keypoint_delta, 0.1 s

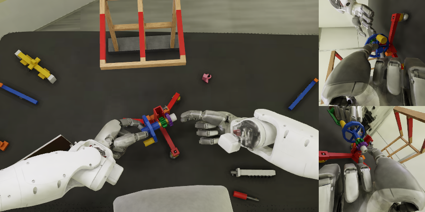R 71 890 263, -100 2 7, -2 -100 0, 29, tips -50 -71 197, -46 -107 197, -28 -73 100, -8 -77 94, 10 -85 84. L -41 889 224, 88 45 14, -45 71 55, 15, tips -45 82 190, -47 108 191, -28 77 99, -7 79 94, 11 85 83. Camera 1015, 0 95 32, 100 0 0

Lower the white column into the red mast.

R500500500500505500500496500i500501500m500500500 L500500500492512510508487490t496492504i499502501r500500500
